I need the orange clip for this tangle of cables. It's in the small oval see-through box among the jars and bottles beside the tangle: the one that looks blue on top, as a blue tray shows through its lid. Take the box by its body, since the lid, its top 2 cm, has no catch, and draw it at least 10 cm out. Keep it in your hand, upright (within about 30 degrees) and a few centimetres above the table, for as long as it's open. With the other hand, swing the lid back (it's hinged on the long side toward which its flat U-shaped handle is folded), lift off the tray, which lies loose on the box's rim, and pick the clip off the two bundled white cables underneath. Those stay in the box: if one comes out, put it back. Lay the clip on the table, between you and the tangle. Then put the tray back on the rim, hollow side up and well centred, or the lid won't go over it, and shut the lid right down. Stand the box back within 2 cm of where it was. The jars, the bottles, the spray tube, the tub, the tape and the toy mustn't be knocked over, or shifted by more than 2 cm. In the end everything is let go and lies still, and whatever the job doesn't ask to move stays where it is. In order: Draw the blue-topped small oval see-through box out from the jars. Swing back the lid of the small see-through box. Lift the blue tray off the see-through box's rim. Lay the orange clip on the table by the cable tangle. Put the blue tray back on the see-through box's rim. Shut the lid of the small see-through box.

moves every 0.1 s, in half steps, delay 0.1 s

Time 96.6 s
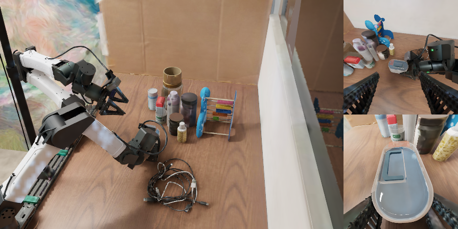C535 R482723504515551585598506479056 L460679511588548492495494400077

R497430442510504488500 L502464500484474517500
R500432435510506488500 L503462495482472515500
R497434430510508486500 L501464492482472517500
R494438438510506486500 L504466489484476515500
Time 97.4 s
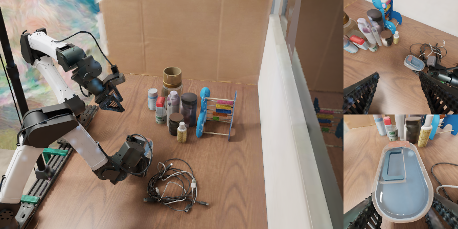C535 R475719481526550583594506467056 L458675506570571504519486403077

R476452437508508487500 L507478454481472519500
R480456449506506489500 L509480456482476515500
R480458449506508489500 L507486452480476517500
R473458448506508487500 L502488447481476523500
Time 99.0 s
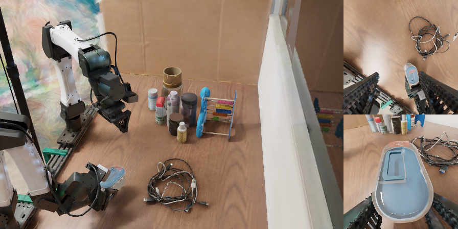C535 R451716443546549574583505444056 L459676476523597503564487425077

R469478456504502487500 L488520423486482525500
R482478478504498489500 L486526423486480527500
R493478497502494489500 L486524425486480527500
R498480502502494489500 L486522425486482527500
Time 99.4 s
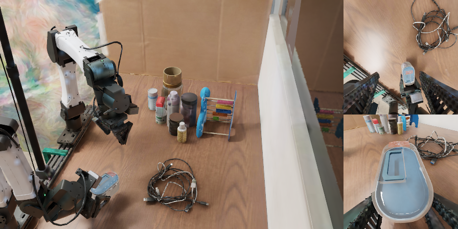C535 R447716436550548572580504441056 L458680464510599498572491432077

R500480502502494489500 L488514447491486520500
R500482502503494491500 L489510455491488518500
R502482502503496491500 L491508459492490515500
R503486504503496493500 L491512459492492515500
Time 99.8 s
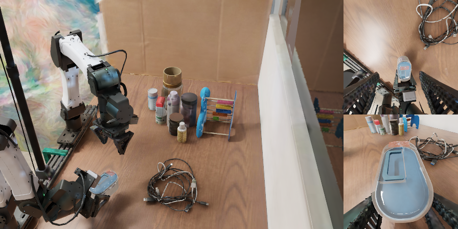C535 R447715437550547572581503442056 L457683457501600493578495438077

R502492502 L492512463494492513500
R502494500 L493510467496494511500
R502496500 L495506466495494509500
R502496502 L495506468495496509500
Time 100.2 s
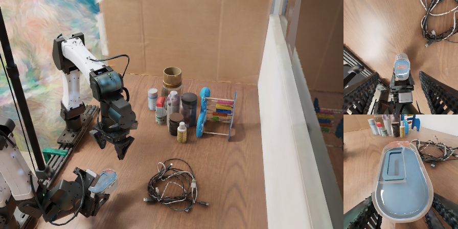C535 R447714437550546574582502443056 L456685453496600491581498441077

L495508470495496509500
L495508470495496509500
L496506476497498507500
L497504480
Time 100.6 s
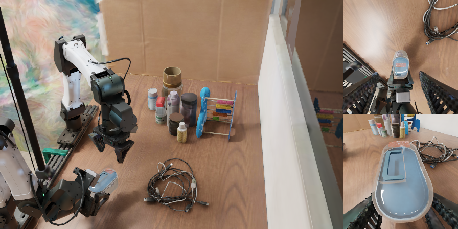C535 R447713437550545574582502443056 L455686450492599490582501443077

L497500484
L500500486
L500502488
L500502488
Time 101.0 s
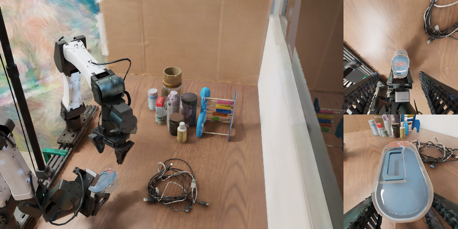C535 R447713437550545574582502443056 L455686449492599489582501443077

L499502492
L499500494
hold
hold
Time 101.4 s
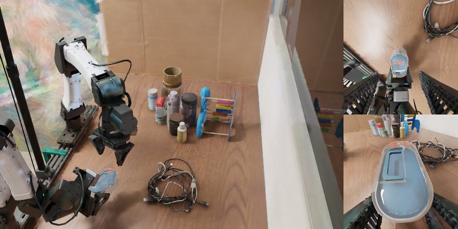C535 R447713437550545574582502443056 L455686448491599488582501443077

hold
hold
R502500498500500500490 L490526487497500492500
L480550475495500483500
L473556482497500484500
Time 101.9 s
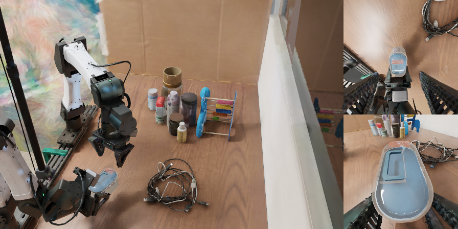C535 R447713437550545574582502443056 L455689445493599486582498442077

L474550500501498484500
L490538504497494482500
L493534507499494482500
L494530515500496488500
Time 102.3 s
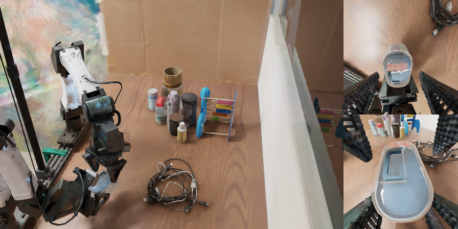C535 R447713437550545574582502443056 L450700441498599485581493442077

L499522518500496490500
L501516520501498492500
L503510518499498492500
L503508516499498492500
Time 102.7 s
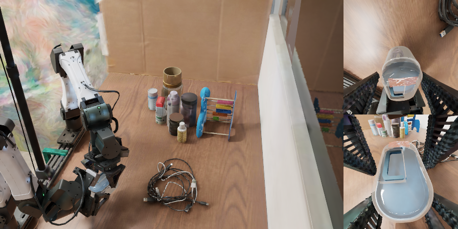C535 R447713437550545574582502443056 L449706441500599486581492442077

L503502516499498492500
L497496517499498492500
L493492519499500492500
L489490520499500492500
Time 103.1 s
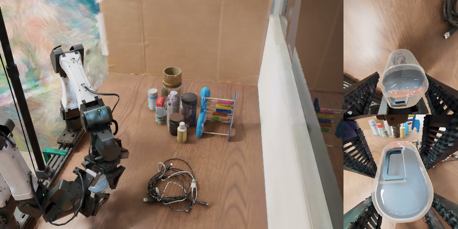C535 R447713437550545574582502443056 L449708442500599486581492443077

L493488519497500492500
L495490517497500494500
R504500497 L496492515
R506502497 L496492515
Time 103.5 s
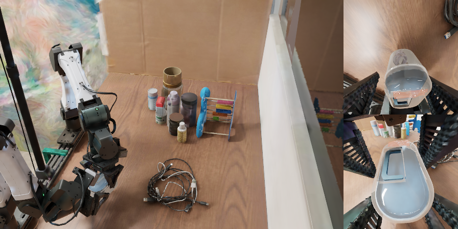C535 R446713437549545575583502444056 L448708443501599485581490443077

R506502497 L496492515
R506502497 L496492515
R506502497 L498494512
R504502497 L500500510
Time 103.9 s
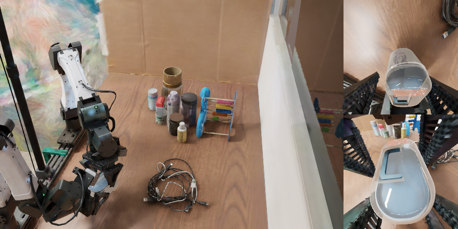C535 R446713437549544575583502445056 L448706443503599483581488443077

R504502497 L500504510
R504502497 L500504510
R502502498 L499504508
R504502497 L501504508
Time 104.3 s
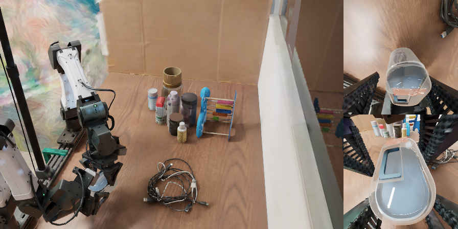C535 R446713437549544575583502445056 L448706444503598483581487443077

R504502497 L501504508
R504502497 L501504508
R504502497 L501504506
R503502495 L501502506
R503500495 L501502504
R504500497
R504500497 L499492504
R504500497 L497480505
R504500497 L491466506502500502500
R505500493 L487452506503498504500
R508502489496508501490 L477442510505498507500
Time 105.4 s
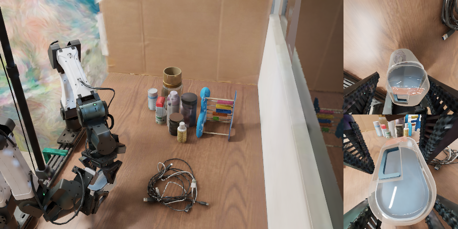C535 R445713439547544577585502447056 L447705446503599486581490442077

R512504486496510501490 L465438512506498513500
R514504486496510499490 L454454517504498514500
R512502486496510499490 L448474516502496514500
R502496498 L460486500494498511500
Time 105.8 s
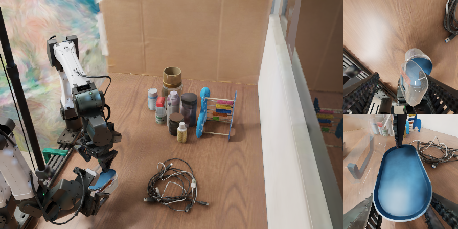C535 R447714437549546574583501444056 L442697451499600494582497442077

L456492503494500511500
R498496500 L458496501493500509500
R495494505 L461496496491498507500
R493494507504496499490 L466496491491498507500
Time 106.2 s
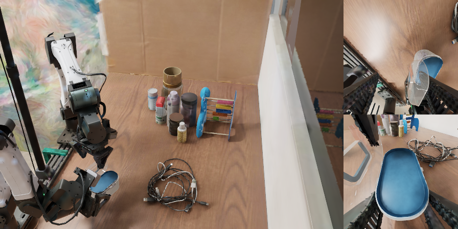C535 R447714436551546573582500442056 L438697455498600495582499442077

R496496503 L470498489491498507500
L468500489491498509500
L468498491491498509500
L466498489491498509500
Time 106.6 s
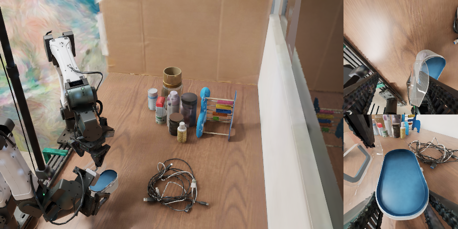C535 R447713437550545574583501444056 L436697457499600495582498443077

L468498487491498509500
L471496484491498509500
R500504498 L475496480491498509500
R500504498 L476494477489498508500
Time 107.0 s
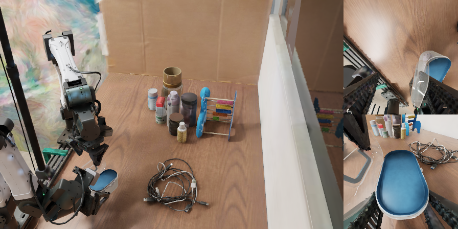C535 R447713437550545574583501444056 L434697458498600496582499442077

R500504498 L478494477489498508500
R500504498 L478494477489498508500
R500504498 L478492477491498509500
R498504498 L480494477491498509500
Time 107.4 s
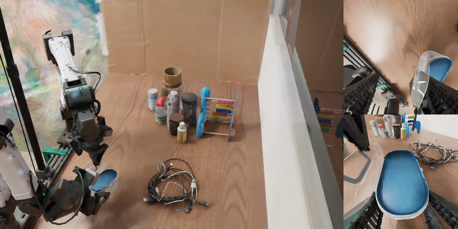C535 R447713437550544574583501444056 L434697458498600495582499442077

R498504498 L485494480491498507500
R500504498 L487494482493500505500
L489494483494500503500
L494494489
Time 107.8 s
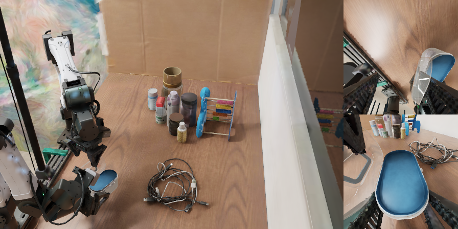C535 R447713437550545574583501444056 L432697457495600493582500443077

L496494490
L496494490
L496494490
L497494492
L499494492
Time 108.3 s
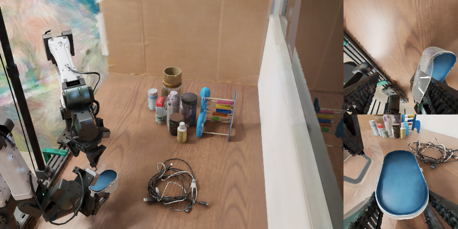C535 R447713437550545574582501443056 L432697457495600493582500443077

L499496494
L499496494
L501496496
L504496497
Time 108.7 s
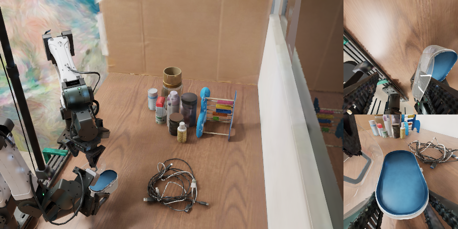C535 R447713437550545574582501443056 L431697456494599492582500443077

L504498497
L504498501500500498500
L504498501
L513476494
L520454487
L535438476
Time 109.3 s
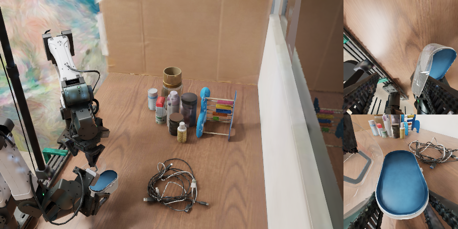C535 R447713437551545573582501443056 L431694455493599491582500442077

R497500505 L549444474
R492494511504492499490 L570474467507498495487
R490492514504490499490 L587498464509496494487
R490492514504490499490 L585514472509496494493
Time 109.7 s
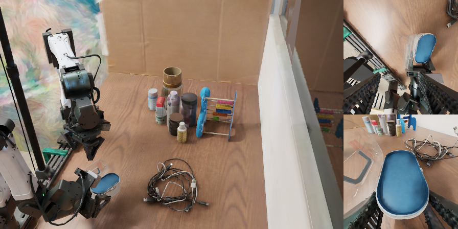C535 R448714435553547570580500440056 L435682448491599487580499440068

R492492513504490499490 L580532481509496494500
R496490511504492497490 L573538486509496494500
R499492506503494495490 L567544491509496494500
R501494504 L558540497509496494500
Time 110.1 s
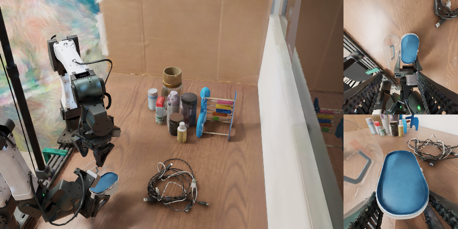C535 R447714436551546573581503442056 L443683442491599488580500440065

R500496502 L545542505509496494500
R500500502 L540542508509496493500
R502500500 L536544510509494493500
L533550517511494494500
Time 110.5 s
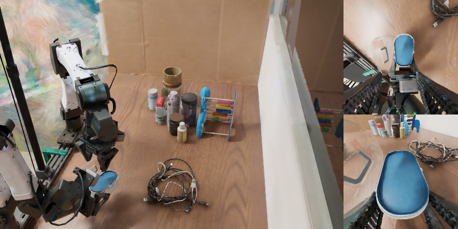C535 R447713437550545574582502443056 L446686440491599487580499440065

L530556524514494496500
L529560528516494497500
L529558528516494497500
L529556528516492497500
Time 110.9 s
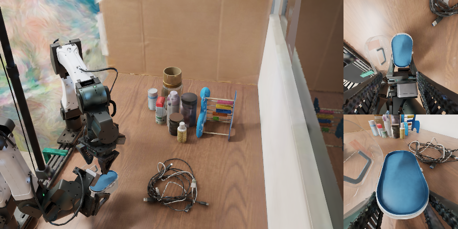C535 R447713437550545574582501443056 L446688439492599486579498439065

L527550528516492497500
L527546528516492497500
L528544526514492498500
L528542526514492498500
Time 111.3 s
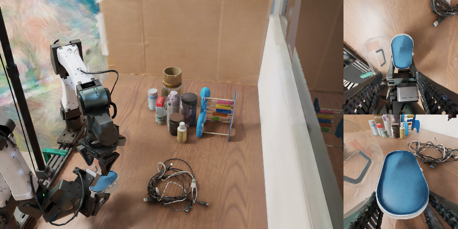C535 R447713437550545574582501443056 L446689439492599486579498439065

L526542526514492498500
L526542526516494497500
L522534523514494496500
L517520516509496494500
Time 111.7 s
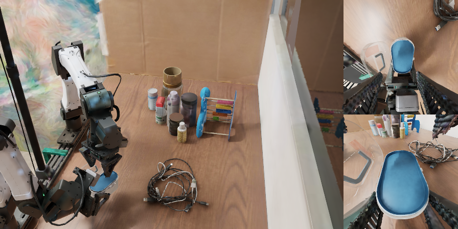C535 R447713437550545574582501443056 L448693441491599489581501441065

L511506508503498495500
L507502503
L502500502
hold
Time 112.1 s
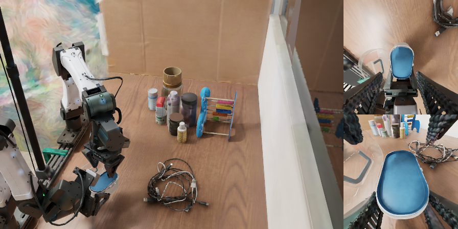C535 R447713437550545574582501443056 L450694442493599492581501442065

hold
hold
L497514496494500503500
L497524492489500506500
L493526493487500508500
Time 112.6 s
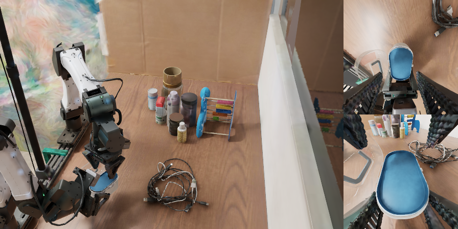C535 R447713437550545574582501443056 L450697442494599491581500442065

L491518493487502510500
L489508492487504508500
L489500492489504508500
L491498491491504506500
